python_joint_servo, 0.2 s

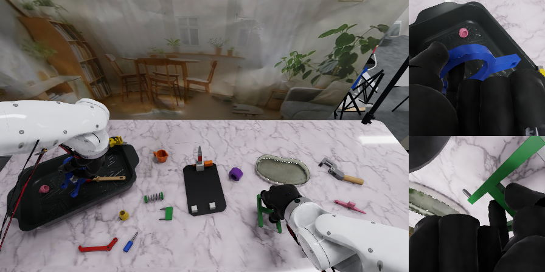R joints -55 -24 9 -114 -36 37 8, 385 -210 62, -6 28 -96, -99 12 10, 12, tips -11 -137 183, 2 -158 189, -24 -135 99, -2 -129 88, 10 -129 84. L joints -11 -49 41 -87 36 -36 -52, 447 378 173, -40 84 -37, 60 -7 -80, 10, tips -7 147 193, 3 157 181, -23 135 90, -9 132 79, 7 126 76. Camera 96 -11 705, 68 0 -73, 0 -100 1
right.servo_j([-0.968, -0.412, 0.153, -1.993, -0.629, 0.645, 0.143])
right.gripper.move(0.012)
right.move_thumb(-0.011, -0.137, 0.183)
right.move_index(0.002, -0.158, 0.189)
right.move_middle(-0.024, -0.135, 0.099)
right.move_ring(-0.002, -0.129, 0.088)
right.move_little(0.010, -0.129, 0.084)
left.servo_j([-0.195, -0.862, 0.721, -1.521, 0.628, -0.628, -0.905])
left.gripper.move(0.010)
left.move_thumb(-0.007, 0.147, 0.193)
left.move_index(0.003, 0.157, 0.181)
left.move_middle(-0.023, 0.135, 0.090)
left.move_ring(-0.009, 0.132, 0.079)
left.move_little(0.007, 0.126, 0.076)

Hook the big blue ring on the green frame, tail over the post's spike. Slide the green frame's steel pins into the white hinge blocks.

right.servo_j([-0.992, -0.380, 0.207, -1.985, -0.504, 0.597, 0.068])
right.gripper.move(0.000)
right.move_index(0.002, -0.159, 0.189)
left.servo_j([-0.242, -0.811, 0.689, -1.637, 0.650, -0.570, -0.892])
left.gripper.move(0.000)
left.move_thumb(-0.007, 0.148, 0.193)
